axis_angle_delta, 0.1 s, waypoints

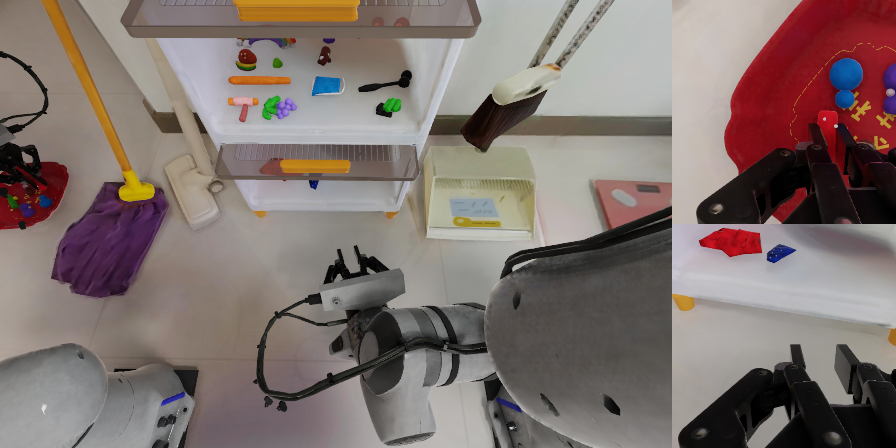R 288 -15 101, 88 21 -42, 23 -97 0, 32. L 507 823 29, -17 -16 -97, -71 71 1, 15. Camera 66 3 711, 43 1 -90, 2 -100 -1

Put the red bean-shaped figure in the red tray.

right position: 0.0 -0.1 -0.1; rotation: -0.39 -0.55 0.74 0.5
left position: 0.5 0.8 -0.8; rotation: -0.66 0.75 -0.04 0.7; gripper: 0.0
